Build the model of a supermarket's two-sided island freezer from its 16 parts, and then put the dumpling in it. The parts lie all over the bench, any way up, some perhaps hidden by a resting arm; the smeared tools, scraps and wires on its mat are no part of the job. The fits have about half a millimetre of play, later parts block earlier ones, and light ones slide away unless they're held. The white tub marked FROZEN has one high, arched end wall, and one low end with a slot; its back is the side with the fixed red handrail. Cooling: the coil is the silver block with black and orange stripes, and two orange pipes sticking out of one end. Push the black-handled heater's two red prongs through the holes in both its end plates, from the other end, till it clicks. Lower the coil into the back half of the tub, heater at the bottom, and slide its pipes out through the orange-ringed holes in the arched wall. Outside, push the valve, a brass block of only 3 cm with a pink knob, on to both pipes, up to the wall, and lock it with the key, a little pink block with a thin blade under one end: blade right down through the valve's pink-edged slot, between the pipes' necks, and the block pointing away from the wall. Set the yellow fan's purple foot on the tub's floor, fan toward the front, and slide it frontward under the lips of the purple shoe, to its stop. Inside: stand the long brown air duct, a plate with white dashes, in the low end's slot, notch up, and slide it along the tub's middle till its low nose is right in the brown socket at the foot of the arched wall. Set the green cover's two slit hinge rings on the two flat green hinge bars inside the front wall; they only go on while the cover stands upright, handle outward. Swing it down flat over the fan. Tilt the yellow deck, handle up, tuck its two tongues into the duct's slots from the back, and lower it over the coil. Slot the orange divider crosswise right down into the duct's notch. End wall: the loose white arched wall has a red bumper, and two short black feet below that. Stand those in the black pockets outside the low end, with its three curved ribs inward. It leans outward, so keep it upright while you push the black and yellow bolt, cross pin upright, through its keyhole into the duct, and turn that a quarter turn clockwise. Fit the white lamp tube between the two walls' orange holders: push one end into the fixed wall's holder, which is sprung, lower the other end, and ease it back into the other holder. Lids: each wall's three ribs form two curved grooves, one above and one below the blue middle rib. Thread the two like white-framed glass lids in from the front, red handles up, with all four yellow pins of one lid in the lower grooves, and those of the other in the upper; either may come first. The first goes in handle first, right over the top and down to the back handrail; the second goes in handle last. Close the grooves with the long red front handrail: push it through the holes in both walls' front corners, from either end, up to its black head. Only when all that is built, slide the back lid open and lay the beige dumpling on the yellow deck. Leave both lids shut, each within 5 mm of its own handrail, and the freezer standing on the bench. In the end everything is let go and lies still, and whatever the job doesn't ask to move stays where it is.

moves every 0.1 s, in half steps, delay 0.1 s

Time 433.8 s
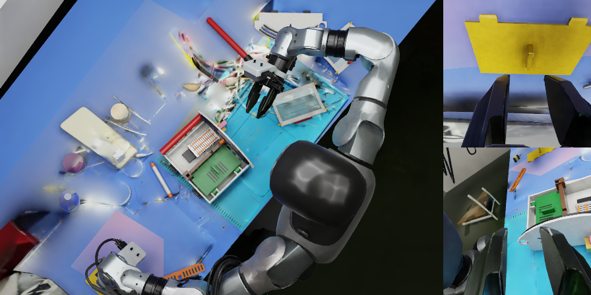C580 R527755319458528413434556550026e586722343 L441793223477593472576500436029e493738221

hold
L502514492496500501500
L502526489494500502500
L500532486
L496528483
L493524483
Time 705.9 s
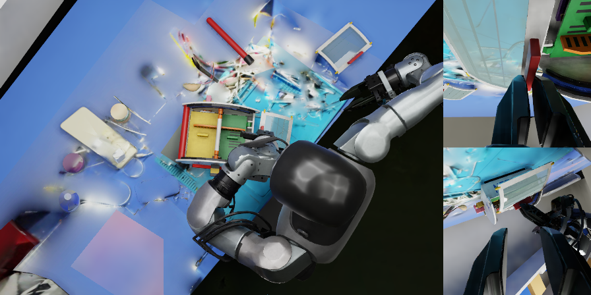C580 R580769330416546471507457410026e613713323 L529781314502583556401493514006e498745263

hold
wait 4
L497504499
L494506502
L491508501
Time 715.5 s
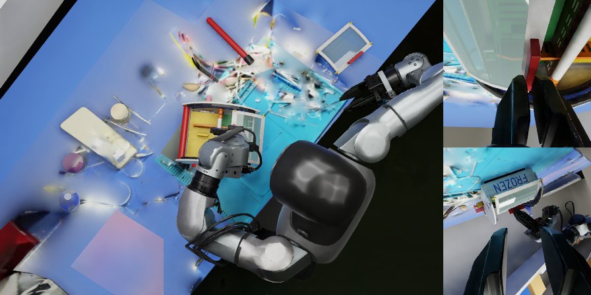C580 R580769330416546471507457410026e613713323 L512780315499587548401494508006e493739259

L496500501
L496500501
L496500501
L496500501
L496500501
L494500502
L494500502
L495500503
L497500502
L496500501
L496500501
L495500503
L495500503
L494500502
L497500502
L497500502
L496500501
L497500502
L495500503
L494500502
L494500502
L497500502
L496500501
L496500501
L495500503
L495500503
L494500502
L491498501
L487498502
L483496504
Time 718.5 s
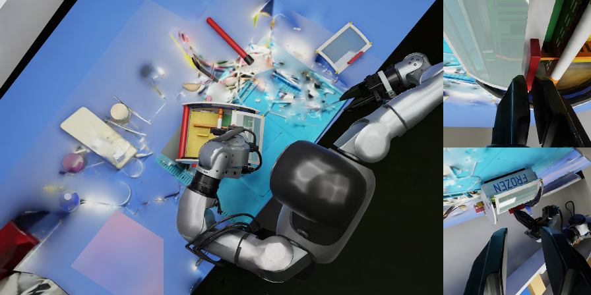C580 R580769330416546471507457410026e613713323 L512780315499587549401494509006e493739259

L479496504
L478496503
L476496504
L478498503
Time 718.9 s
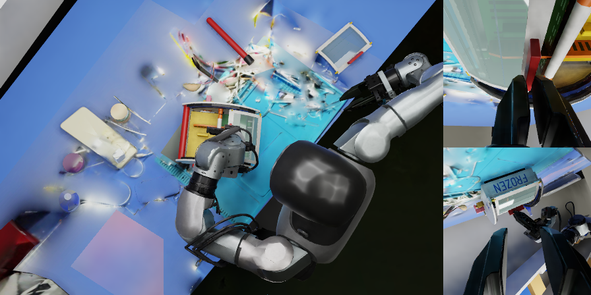C580 R580769330416546471507457410026e613713323 L510779316499587549400494508006e492738259

L478498503
L478498503
L477498501500498500494
L475500502
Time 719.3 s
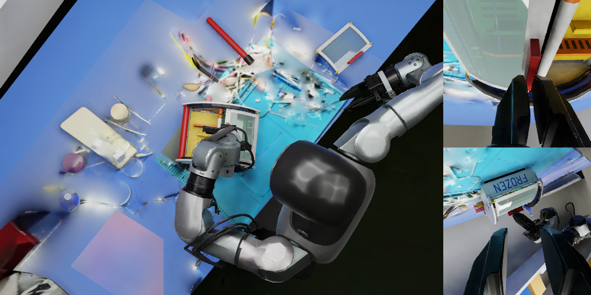C580 R580769330416546471507457410026e613713323 L508779316500587549401495509006e492737258

L475500502501498497494
L478500503499498496494
L475500502498498494494e493482493
L477500501499496491494e493480493
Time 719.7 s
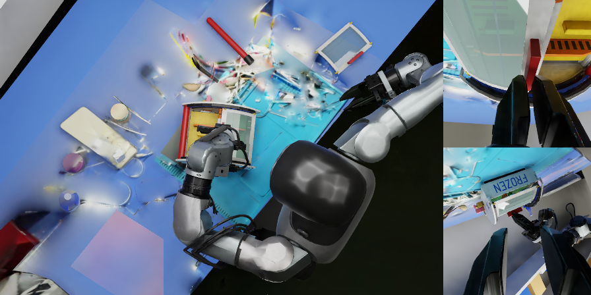C580 R580769330416546471507457410026e613713323 L505779316504587549400500509006e491736258

L479500502
L481502503
L483500504501496504494
L485500503502496506494
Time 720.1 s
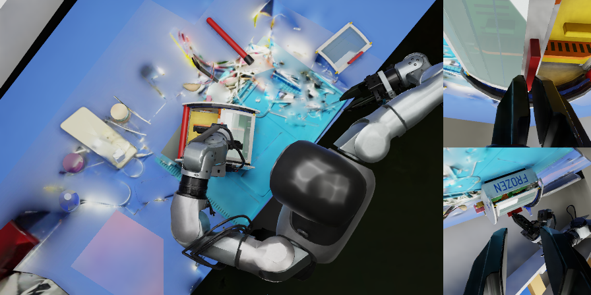C580 R580769330416546471507457410026e613713323 L505779316509587548401505510006e490734257

L484502501502496506494
L485500503502496506494
L485502503502496506494
L484502501502496506494
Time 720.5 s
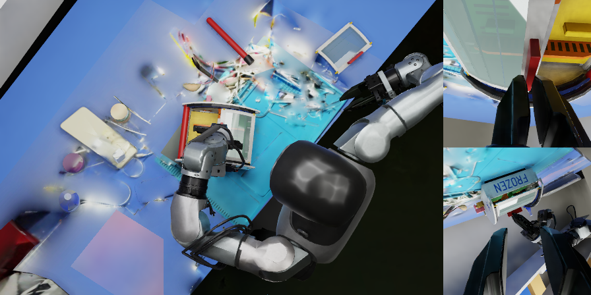C580 R580769330416546471507457410026e613713323 L505779316509587548401505510006e490734257

L485500503502496506494
L485500503502496506494
L484500501501496504494
L485500503501496504494
L484502501501496504494
L484502501502494506494
L485502503502496506494
L485500503502496506494
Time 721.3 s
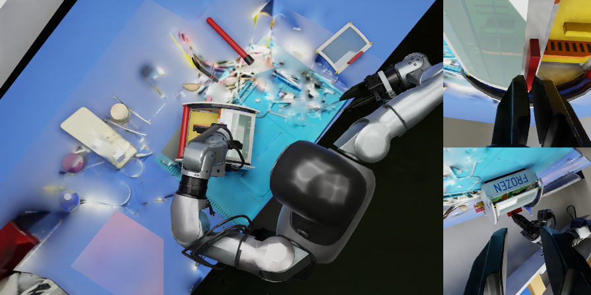C580 R580769330416546471507457410026e613713323 L505779316509587548401505510006e490734257

L484500501501496504494
L484502501501496504494
L491500501499498503494
L498500501500500500494
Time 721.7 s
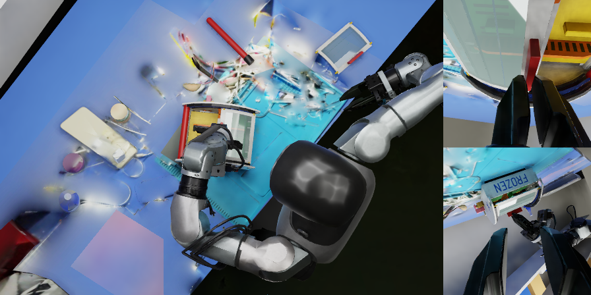C580 R580769330416546471507457410026e613713323 L505779316509587548401505510006e490734257

L497500502
L494500502
L492500503501498504494
L492500503
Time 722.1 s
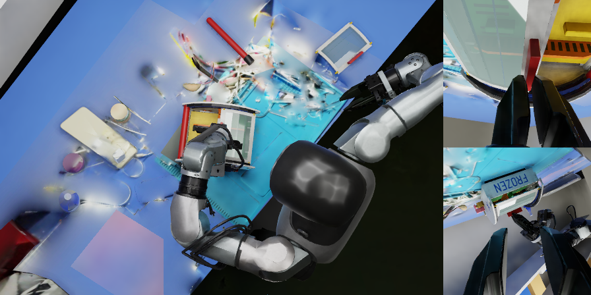C580 R580769330416546471507457410026e613713323 L505779316510587548401505510006e490734257

L492500503
L488500503
L488500503502498506494
L488500503
L486500504502498506494
L486500504502496506494
L485500503502496506494
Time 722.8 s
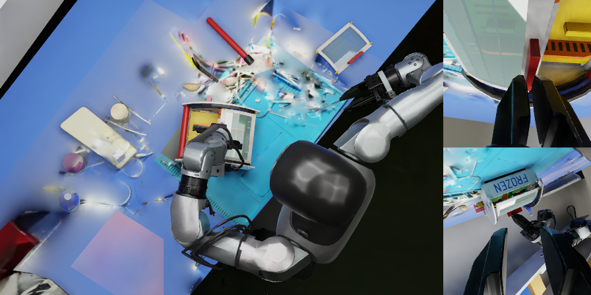C580 R580769330416546471507457410026e613713323 L505779316510587548401506511006e490734257

L483498504502496506494
L483498504503496508494
L482500505503496508494
L482498505503496508494
L479498504503496508494e496488498
L479498504503494508494
L479500504503494508494
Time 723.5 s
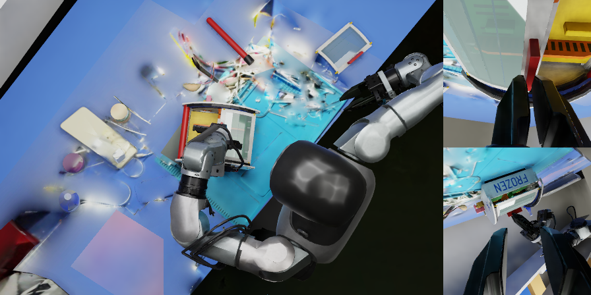C580 R580769330416546471507457410026e613713323 L505779316510587548401505511006e490734257

L478498503503494508494
L478498503503494508494
L479498502503494508494
L478498500501494509494
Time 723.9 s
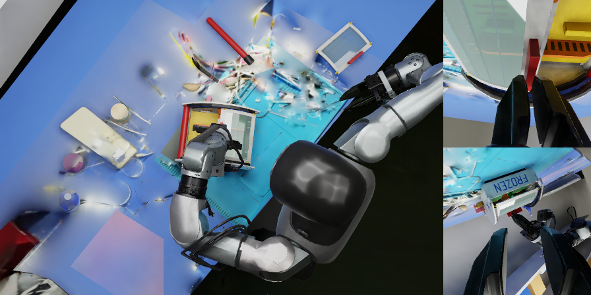C580 R580769330416546471507457410026e613713323 L505779316510587548401505512006e490733257

L478498500501494509494
L480498499502494506494
L478498500502494506494
L479498502502494506494
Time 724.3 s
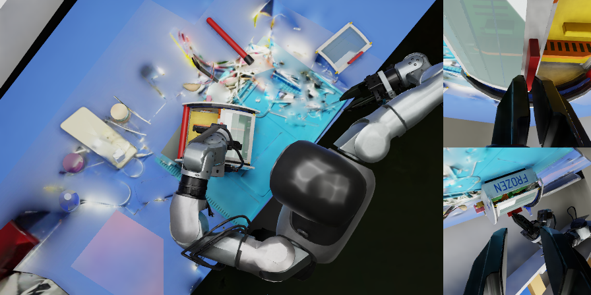C580 R580769330416546471507457410026e613713323 L505779316510587548401505511006e490733256

L481498503502494506494
L481498503502494506494
L481498503502494506494
L481498503502496506494
L481498503502496506494
L481498503502496506494
L482498502503496508494
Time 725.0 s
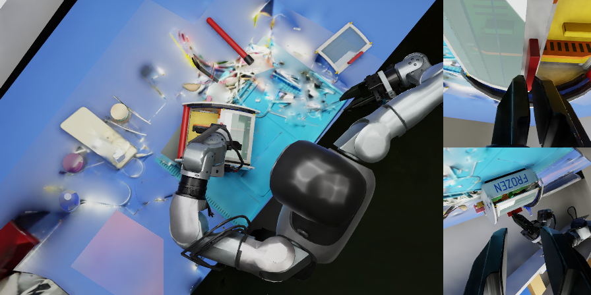C580 R580769330416546471507457410026e613713323 L504779316510587548401505511006e490733256

L482498502503496508494
L481498503503494508494
L481500503502494506494
L481498503502494506494
L481498503502494506494
L482498502502496506494
L483498504502496506494
L483498504502496506494
L489500502501498504494
L497500502501500502494
L495500503
L493500504
L491500504501498504494
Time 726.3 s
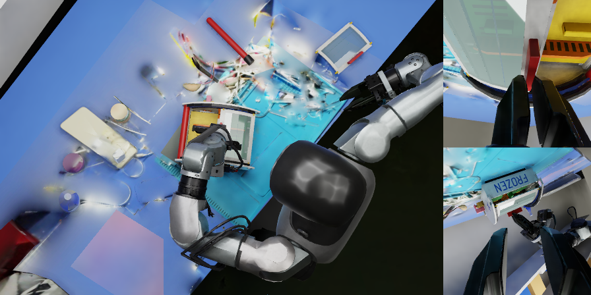C580 R580769330416546471507457410026e613713323 L504779316510587548401505512006e490733256

L489498505502498506494
L489498505502498506494
L486498504502498506494
L484498506501498509494
L484498506501498509494
L483498507501496509494
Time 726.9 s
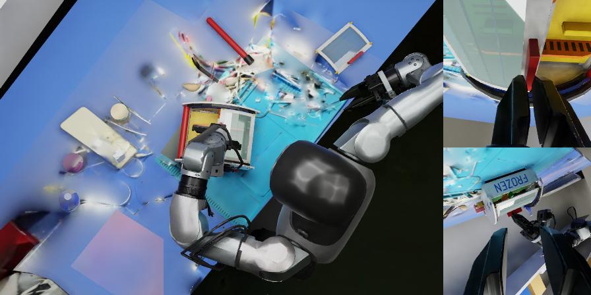C580 R580769330416546471507457410026e613713323 L504779316510587548401505512006e490733257

L483498507503496508494
L480496506504496509494
L480496506504496509494
L479498504504496509494
L479498502503496508494
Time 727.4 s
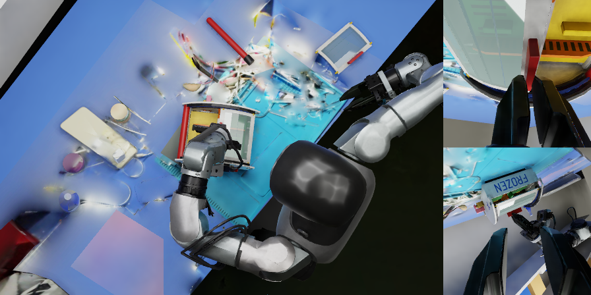C580 R580769330416546471507457410026e613713323 L504779316510587548401504512006e490733257

L479498502503494508494
L480498499503494508494
L480498499503494508494
L480498499502494506494
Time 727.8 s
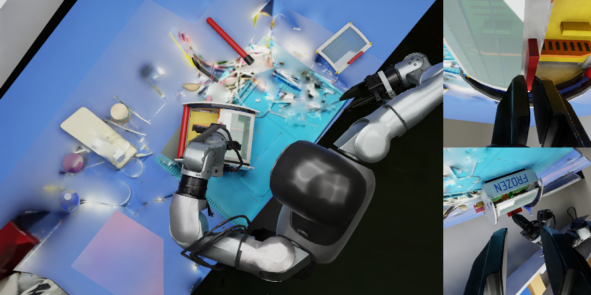C580 R580769330416546471507457410026e613713323 L504779316509587548401503513006e490733257

L480498499502494506494
L481498501502494506494
L481498503502496506494
L482498505502496506494
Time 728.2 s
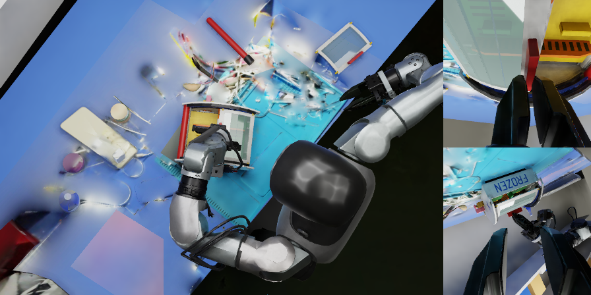C580 R580769330416546471507457410026e613713323 L504779316509587548401503512006e490733256

L482498505502496506494
L483498504502496506494
L483498504502496506494
L483498504502496506494
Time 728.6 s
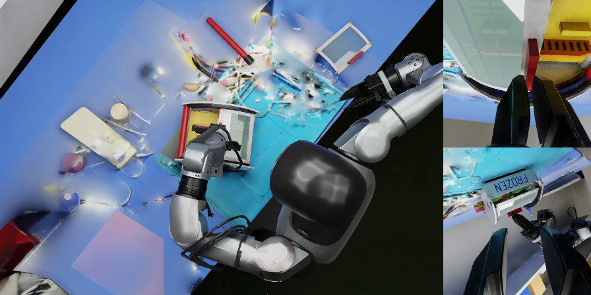C580 R580769330416546471507457410026e613713323 L504779316509587548401503512006e490733256

L483498504502496506494
L483498504503496508494
L483498504503496508494
L485498503502496506494
L483498504502496506494
L483498504502496506494
L485498503502496506494
L485498503502496506494
L485498503502496506494
L498500501502498506494
L510502501501500504494
L510502501
L514502500
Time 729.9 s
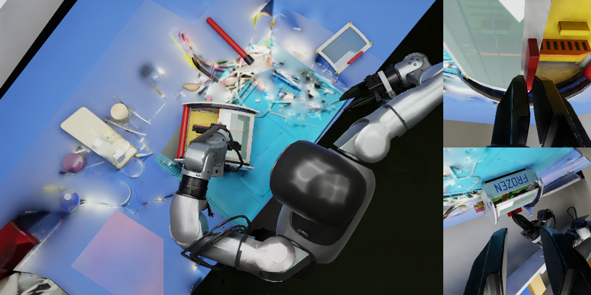C580 R580769330416546471507457410026e613713323 L504779316506587548401501512006e490733256

L521504498
L523504499
L528504498
L529506497
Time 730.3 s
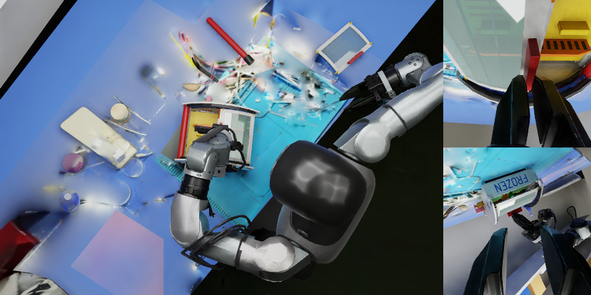C580 R580769330416546471507457410026e613713323 L504779316504587549401498510006e490733257

L532508498498502494494
L534508497498502494494
L533510495498504494494
L530508494498504494494
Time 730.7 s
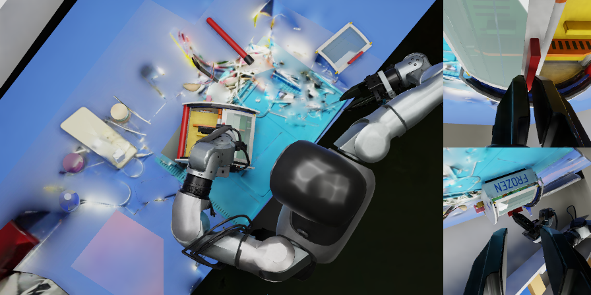C580 R580769330416546471507457410026e613713323 L506779316502587549400497509006e490734257

L522508497498504494494
L519508497498502494494
L517508496498502494494
L517508496498502494494
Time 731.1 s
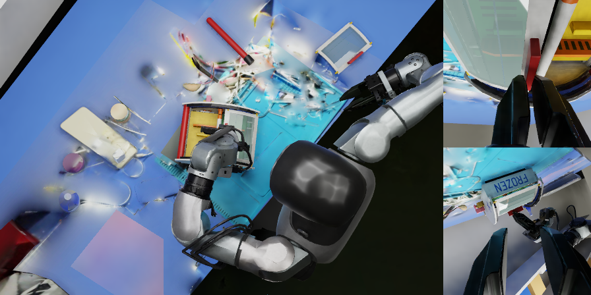C580 R580769330416546471507457410026e613713323 L507779316502587549401497510006e491735257

L518506498498504494494
L518506498498504494494
L518506498498504494494
L518506498498504494494
L518508498498502494494
L515506497498502494494
L514506496498502494494
L514506496498502494494
L514506496498502494494
L512506497498502494494
L511506498
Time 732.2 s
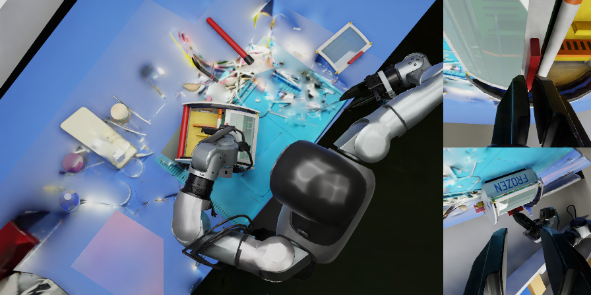C580 R580769330416546471507457410026e613713323 L508779316503587549401498510006e491735257

L506504498
L503504498
L503504498
L503504498
L503504498
L503504498
L503504498
L502504499
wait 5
